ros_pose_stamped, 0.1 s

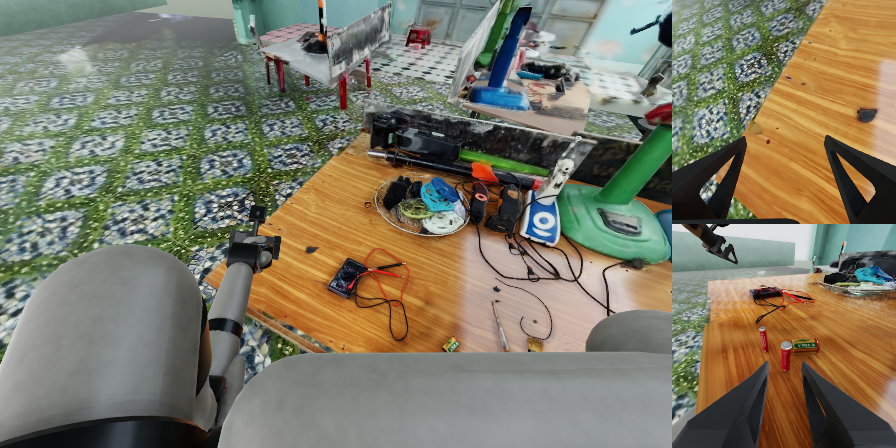R 244 -255 42, 83 52 -20, 53 -85 0, 37. L 587 287 121, 74 15 -66, 1 -98 -21, 89. Base. Camera 64 58 739, 70 -1 -72, -1 -100 0
right_pose: {position: {x: 0.2437, y: -0.2548, z: 0.0416}, orientation: {x: -0.745, y: -0.212, z: -0.608, w: 0.173}}
right_gripper: {position: 0.0372}
left_pose: {position: {x: 0.5872, y: 0.2871, z: 0.1213}, orientation: {x: -0.910, y: 0.040, z: -0.401, w: 0.099}}
left_gripper: {position: 0.0892}
base: {forward: 0.0000, left: 0.0000, turn_left: 0.000}

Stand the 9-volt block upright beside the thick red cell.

right_pose: {position: {x: 0.2430, y: -0.2589, z: 0.0703}, orientation: {x: -0.749, y: -0.201, z: -0.609, w: 0.167}}
right_gripper: {position: 0.0388}
left_pose: {position: {x: 0.5872, y: 0.2871, z: 0.1212}, orientation: {x: -0.910, y: 0.040, z: -0.402, w: 0.098}}
